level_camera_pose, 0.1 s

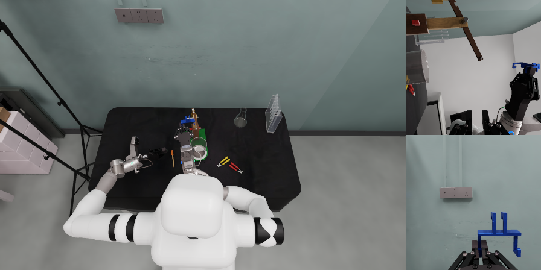R -81 870 587, -18 -33 93, 98 1 20, 5. L -177 1048 545, 92 -25 31, -24 -97 -8, 15. Camera 1243, 1 85 52, 100 -2 0
R480718397482467593598501520005 L456762386592475531476403492015

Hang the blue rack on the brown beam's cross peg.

R486727398490493599597520511000
